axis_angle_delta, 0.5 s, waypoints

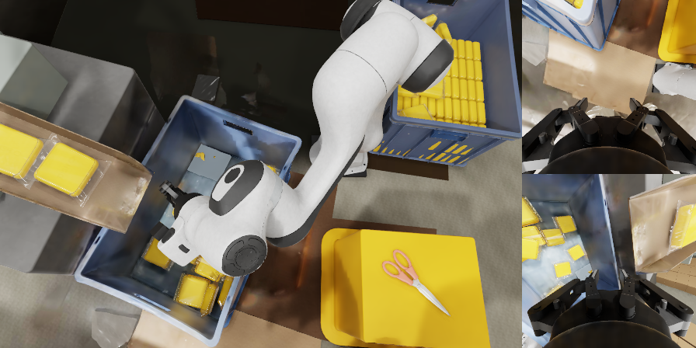R 455 -93 456, 53 -46 -71, 55 -44 70, 45. L 331 387 311, 0 0 -100, -100 1 0, 85. Camera 258 96 1152, 0 -33 -94, -100 0 0

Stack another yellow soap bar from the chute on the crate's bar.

right position: 15.2 -2.9 13.4; rotation: 0.22 -0.10 0.97 22.6; gripper: 4.5
left gripper: 8.5
